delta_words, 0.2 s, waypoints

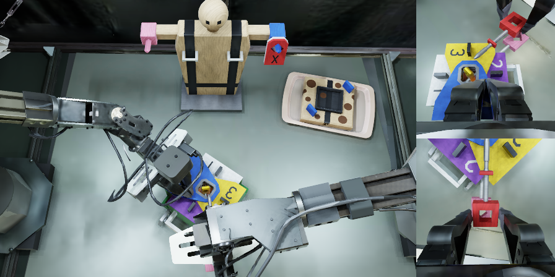R 19 686 87, 1 100 1, 99 -1 17, 36. L -36 706 189, 57 71 -42, -59 0 -80, 0. Camera 808, 0 92 40, 100 0 0

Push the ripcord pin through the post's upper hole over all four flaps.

R left 1 down 1 away 1 tipaway 0 close 36 L left 2 down 7 tipnear 1 ccw 1 tipleft 1
